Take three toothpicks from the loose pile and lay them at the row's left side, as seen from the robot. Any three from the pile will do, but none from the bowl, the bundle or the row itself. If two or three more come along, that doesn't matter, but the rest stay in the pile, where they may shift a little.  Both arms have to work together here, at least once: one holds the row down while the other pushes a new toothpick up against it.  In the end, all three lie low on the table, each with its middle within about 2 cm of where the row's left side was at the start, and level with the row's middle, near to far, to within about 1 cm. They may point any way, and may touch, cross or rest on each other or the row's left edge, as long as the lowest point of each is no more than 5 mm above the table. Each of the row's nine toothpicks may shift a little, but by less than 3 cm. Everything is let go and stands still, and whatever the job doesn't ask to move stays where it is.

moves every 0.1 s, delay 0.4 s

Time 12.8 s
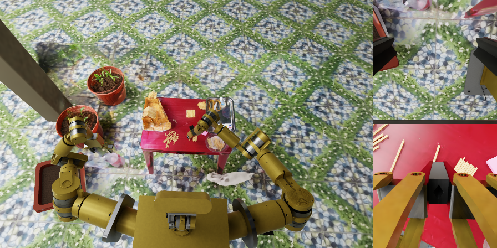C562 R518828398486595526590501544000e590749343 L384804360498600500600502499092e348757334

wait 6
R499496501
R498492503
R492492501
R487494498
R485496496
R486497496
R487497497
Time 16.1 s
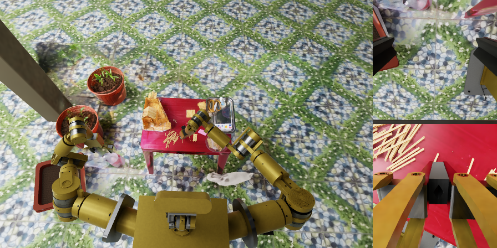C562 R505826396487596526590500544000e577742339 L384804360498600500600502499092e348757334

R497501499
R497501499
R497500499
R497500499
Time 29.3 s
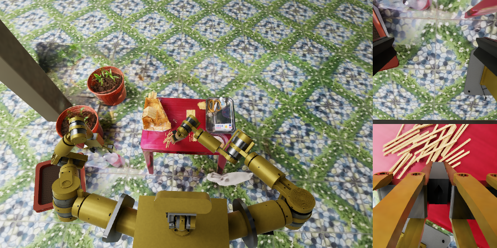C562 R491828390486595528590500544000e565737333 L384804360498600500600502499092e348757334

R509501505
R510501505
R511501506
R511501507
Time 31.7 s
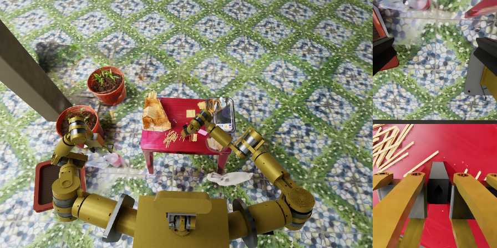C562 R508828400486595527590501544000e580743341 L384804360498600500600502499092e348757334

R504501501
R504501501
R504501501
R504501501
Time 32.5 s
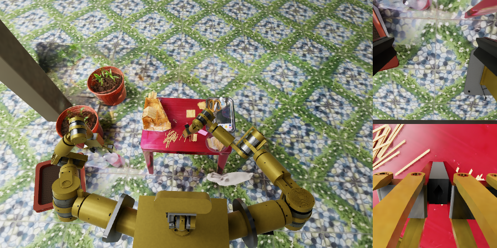C562 R511828401486595527590501544000e583744342 L384804360498600500600502499092e348757334

R503501500
R503501500
R503501500
R504501500
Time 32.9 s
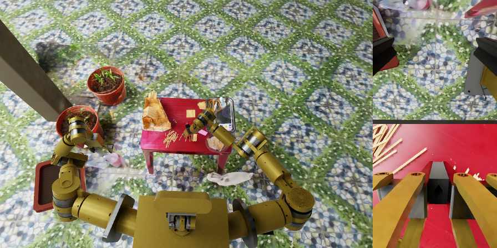C562 R512828401486595527590501545000e584745342 L384804360498600500600502499092e348757334

R504501501
R503502501
R502502500
hold
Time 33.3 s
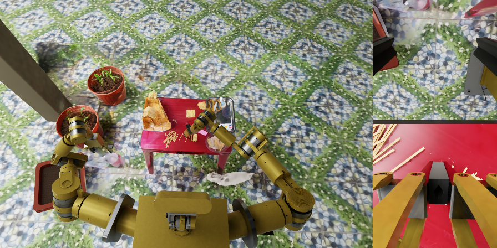C562 R513828401486595527589501545000e585745342 L384804360498600500600502499092e348757334

hold
R501501500
R500500500
hold
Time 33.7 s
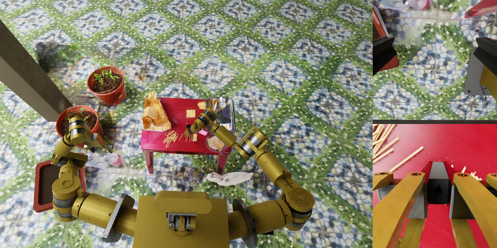C562 R513828401485595527590501544000e585745342 L384804360498600500600502499092e348757334

R500500500
R501499500
hold
hold
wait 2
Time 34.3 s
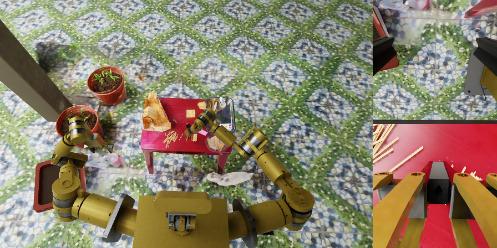C562 R513828401486595527590501544000e585745342 L384804360498600500600502499092e348757334

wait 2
R501500501
R501500502499500500500
R501500502
R501500502
R501500502
R502500502
R502500503
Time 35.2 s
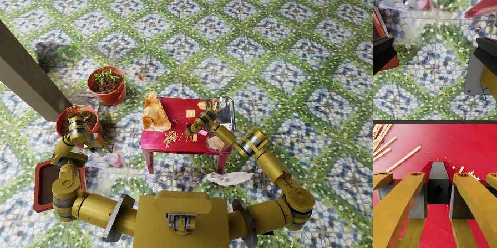C562 R514828401486595526590501544000e585744342 L384804360498600500600502499092e348757334

R501500503
R501500502
R501500502
R502501502
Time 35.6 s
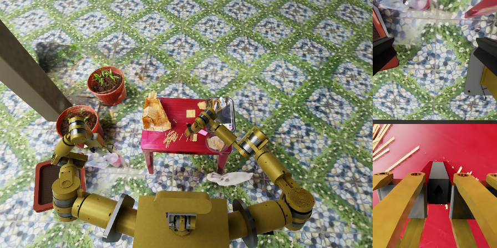C562 R514828402486596526590501544000e585744343 L384804360498600500600502499092e348757334

R501500502
hold
hold
hold
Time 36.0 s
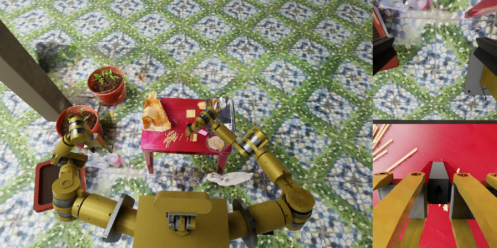C562 R514828402486596526590501544000e585744343 L384804360498600500600502499092e348757334

hold
hold
hold
hold
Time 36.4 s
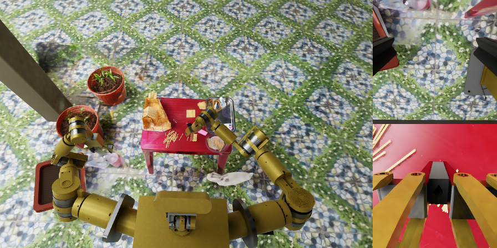C562 R515828403486596526590501544000e585743343 L384804360498600500600502499092e348757334

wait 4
R499496501
R498492502
R493493500
R488495497
R486496495501500501500
R487497495
R489498496
R489498496
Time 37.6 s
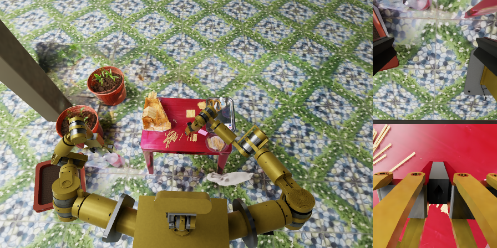C562 R513827403487596526590500544000e583742343 L384804360498600500600502499092e348757334

R490497496
R494498497
R494498498501500500500
R494499498
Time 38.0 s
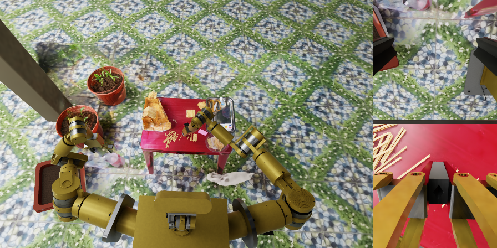C562 R509826402486595527590501544000e580741341 L384804360498600500600502499092e348757334

R493498497
R493498498
R494498498501499501500
R494499498e500500500
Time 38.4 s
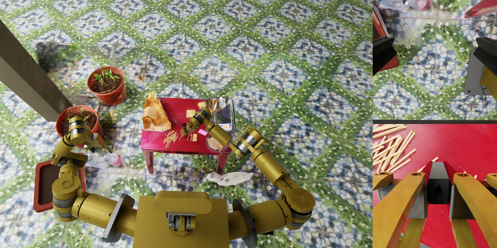C562 R506825401486595528590500544000e578740340 L384804360498600500600502499092e348757334

R496500499
R498499499
R497499499
R497501499
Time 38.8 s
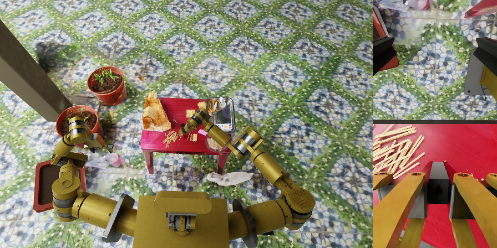C562 R503825400485595528589501545000e576739340 L384804360498600500600502499092e348757334

R497502499
R497502499
R497501499
R497501499
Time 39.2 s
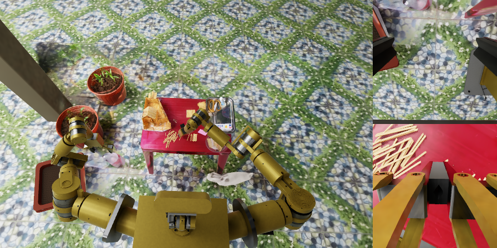C562 R503825400485595529590500545000e576739340 L384804360498600500600502499092e348757334

R498500499
R498500499
R498501500
R497501499
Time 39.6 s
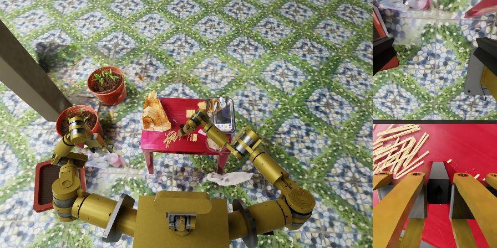C562 R502826399485595529590500544000e575739339 L384804360498600500600502499092e348757334

R497501499
R497501499
R498501499
R498501499
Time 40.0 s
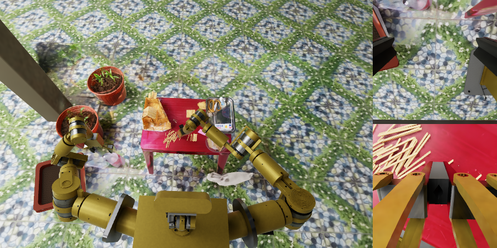C562 R501826399486595528590500544000e574738339 L384804360498600500600502499092e348757334

R498501500
hold
hold
hold
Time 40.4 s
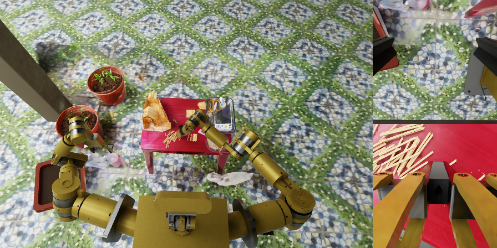C562 R501827399485595529590500544000e573738338 L384804360498600500600502499092e348757334

hold
R499500500
R498502500
R498502500
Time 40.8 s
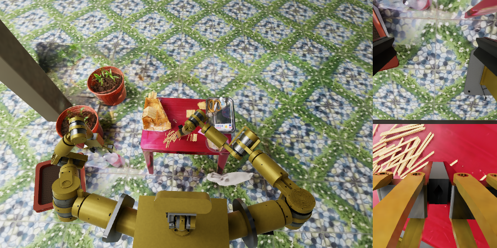C562 R500827399485595528590500544000e573738338 L384804360498600500600502499092e348757334

R499502500
hold
R500502500
R500502500
R500502500
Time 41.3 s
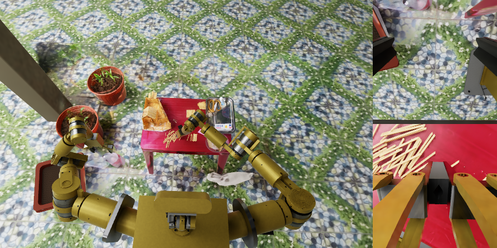C562 R500827399485595529590501544000e572738338 L384804360498600500600502499092e348757334

R499502500
R499502500
R501502501
R503501501499500500500
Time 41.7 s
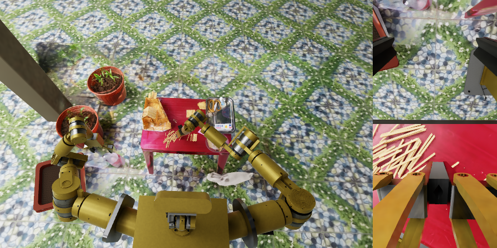C562 R500828400485595529590500544000e572738338 L384804360498600500600502499092e348757334

R504501501
R504501500499501499500
R506500501e500498501
R506500501499500499500
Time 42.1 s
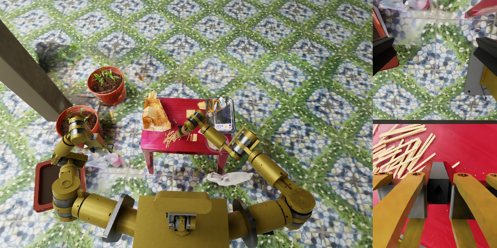C562 R499828399485595529589501545000e572737337 L384804360498600500600502499092e348757334

R509501502
R511500501499500500500
R512502502
R511503503
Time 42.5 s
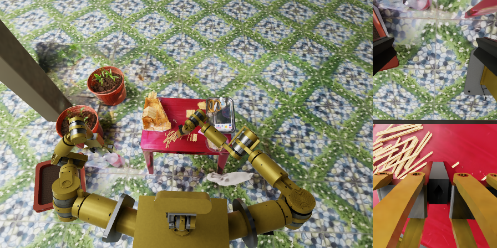C562 R501828400486595527590500544000e573737338 L384804360498600500600502499092e348757334

R507502502
R507501501
R508501500
R509502501
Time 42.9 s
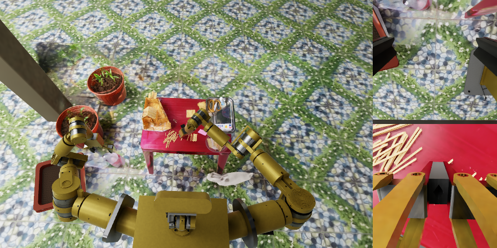C562 R505828400486595527589501545000e576739340 L384804360498600500600502499092e348757334

R505502501
R504502501
R505501500
R507501500
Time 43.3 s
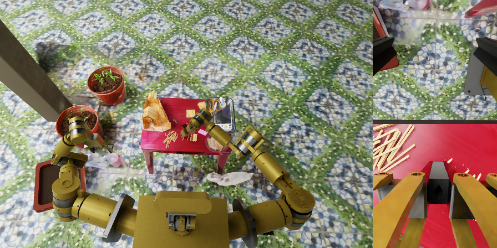C562 R508828400486595527589501545000e579741341 L384804360498600500600502499092e348757334

R506501500
R505501501
R504501501
R504502500
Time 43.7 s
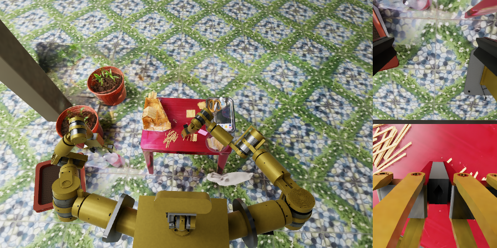C562 R509828400485595526589501545000e581742341 L384804360498600500600502499092e348757334

R504501500
R504501500
R504501500
R503501500
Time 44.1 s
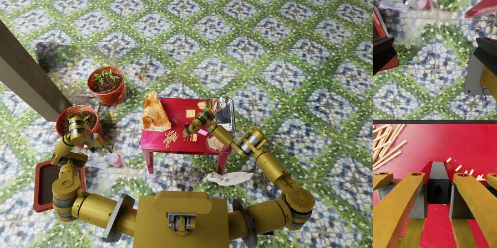C562 R510828400485595527589501545000e583743342 L384804360498600500600502499092e348757334

R503501500
R504501500
R503501500
R503502500
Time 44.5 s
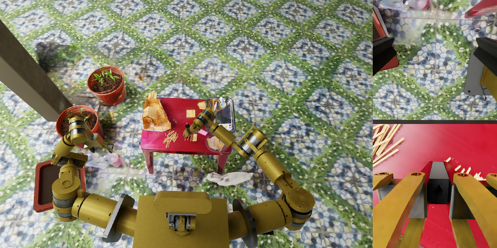C562 R511828400485595527589501545000e584744342 L384804360498600500600502499092e348757334

R503502500
R503501500
R504501500
R504501500
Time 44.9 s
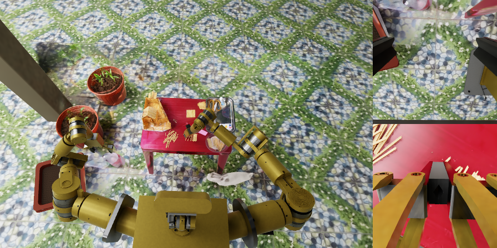C562 R512828400485595527589501545000e585744343 L384804360498600500600502499092e348757334

R503501500
R501501501
hold
hold
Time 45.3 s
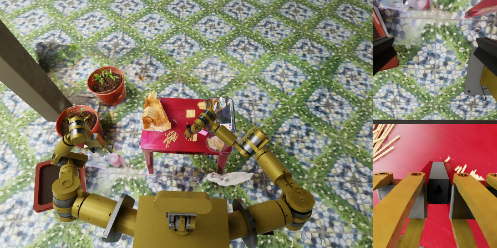C562 R513828400485595527589501545000e586744343 L384804360498600500600502499092e348757334

hold
R500500500
hold
R500499500
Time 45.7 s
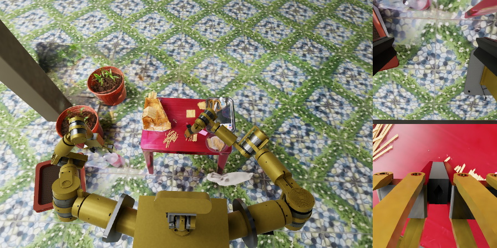C562 R513828400485595526590501545000e586744343 L384804360498600500600502499092e348757334

R501499499
hold
hold
hold
hold
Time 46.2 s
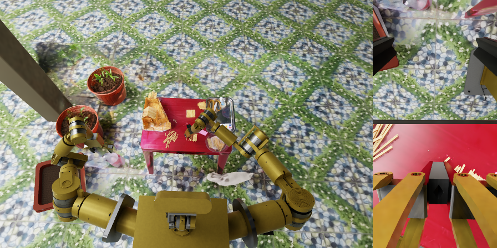C562 R514828400486595526590501545000e586744343 L384804360498600500600502499092e348757334

hold
R499496501
R498492503
R503488502504494504500
R509486500507488508500
R519491501508486508500
R519491502509486508500
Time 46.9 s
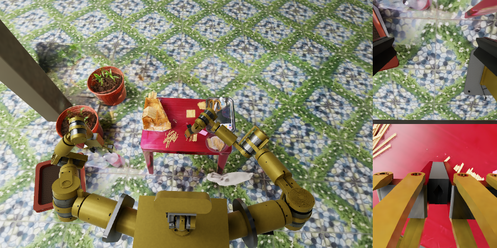C562 R514827401486596526590501544000e590746343 L384804360498600500600502499092e348757334

R519490502509487509500
R519490501508487509500
R520491501508487508500
R520490502508487508500
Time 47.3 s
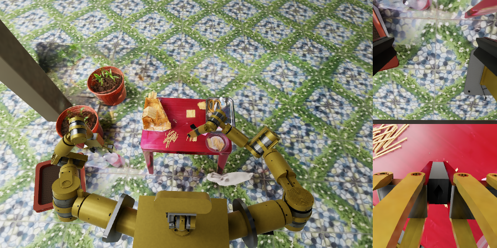C562 R517821400469589533578504562000e608751345 L384804360498600500600502499092e348757334

R520491501508487508500
R520491501508487508500
R520491501508487508500
R519491501507488508500
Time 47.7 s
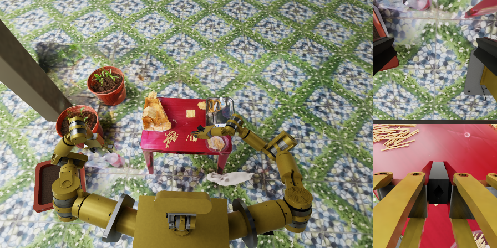C562 R522815399450579535562505578000e630756342 L384804360498600500600502499092e348757334

R514497502503494504500
R508502502
hold
hold
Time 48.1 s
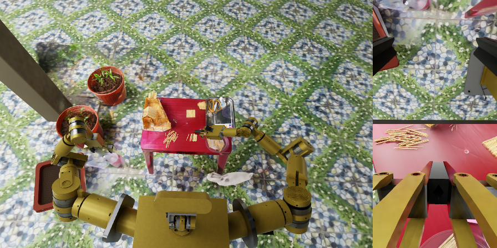C562 R527809398433567532543500590000e646757336 L384804360498600500600502499092e348757334

hold
L503501501e502500501
L512504505e507501505
L524509511500498500500e515502510
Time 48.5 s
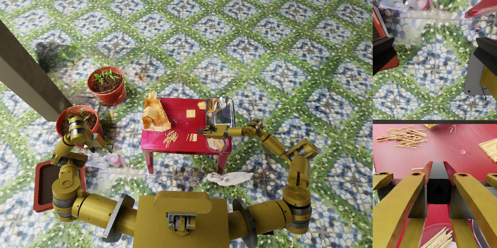C562 R529810399433567532544500590000e651757334 L384804360498600500600502499092e349757335

L536513516500497500500e523502515
L547517520501497500500e530502518
L557519524502498501500e537501521
L564521526504498502500e545500522
L570522528507498503500e550499522
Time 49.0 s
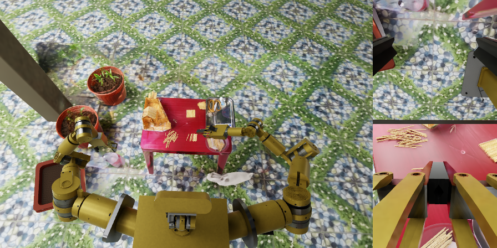C562 R529810399433567532544500590000e651757334 L393807363498600500600502502092e355757338

L574521529509500503500e555497520
L578519530512501503500e558494517
L580516530515502503500e561491514
L581510530517504503500e562489510
